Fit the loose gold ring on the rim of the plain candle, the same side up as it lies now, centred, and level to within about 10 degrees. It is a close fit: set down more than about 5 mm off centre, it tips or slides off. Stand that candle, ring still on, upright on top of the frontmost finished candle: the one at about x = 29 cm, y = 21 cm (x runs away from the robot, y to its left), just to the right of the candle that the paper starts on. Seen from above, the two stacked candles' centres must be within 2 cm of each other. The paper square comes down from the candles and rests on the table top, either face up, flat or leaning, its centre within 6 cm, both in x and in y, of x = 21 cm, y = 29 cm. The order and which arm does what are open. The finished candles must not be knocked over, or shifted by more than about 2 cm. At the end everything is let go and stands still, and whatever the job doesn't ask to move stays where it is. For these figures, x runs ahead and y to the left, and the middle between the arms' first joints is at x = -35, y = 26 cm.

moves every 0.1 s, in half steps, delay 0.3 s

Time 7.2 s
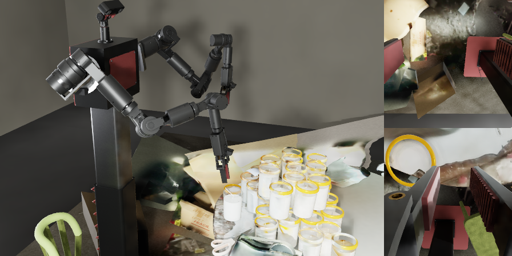C520 R537716685518598495465502406032e455640647 L547676821497600499468498405087e521648860

R510510498
R511508496
R511506496
R509506495
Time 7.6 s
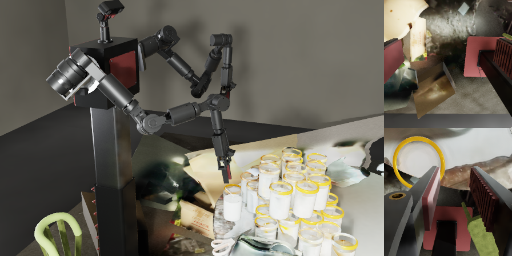C520 R540718689518598495465502406032e456639650 L547676821497600499468498405087e521648860

R509506495
R505504490
R505504490
R507506491
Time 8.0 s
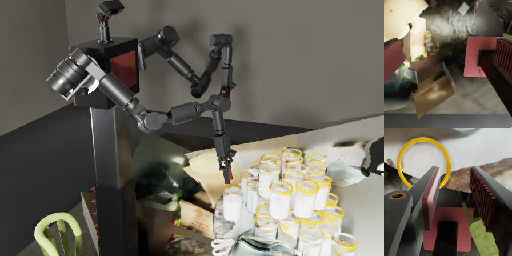C520 R541720691518598495465502406032e457637653 L547676821497600499468498405087e521648860

R507506491
R507504491
R505502490
R505502490
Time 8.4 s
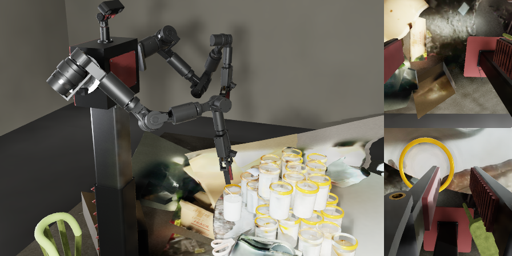C520 R542721692518598495465501406032e457637654 L547676821497600499468498405087e521648860

R506504489
R506504489497502499500
R505502490
R504502488
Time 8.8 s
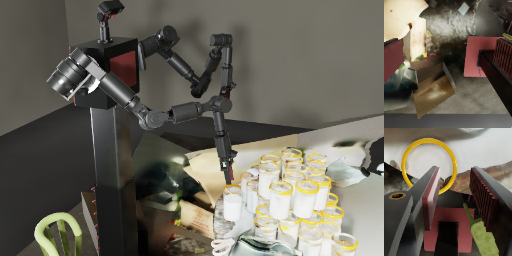C520 R542721692518598495465501406032e458636655 L547676821497600499468498405087e521648860

R506504487
R506504489
R505504490
R504502488e506492489
